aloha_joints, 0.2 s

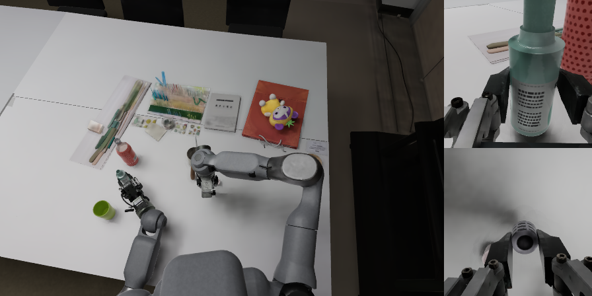R joints -136 -72 92 89 4 22 -65, 456 2 58, 1 0 -100, -3 100 0, 26. L joints 63 -68 -15 -106 -27 12 -55, 553 399 73, 80 57 -18, 58 -82 0, 41. Camera 47 -42 1238, 46 -3 -89, -9 -100 -2
[1.103, -1.181, -0.262, -1.855, -0.468, 0.212, -0.957, 0.46, -2.376, -1.264, 1.609, 1.556, 0.075, 0.391, -1.127, 0.29]

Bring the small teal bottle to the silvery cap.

[1.174, -1.139, -0.234, -1.925, -0.470, 0.193, -0.896, 0.32, -2.346, -1.276, 1.629, 1.551, 0.103, 0.427, -1.154, 0.17]
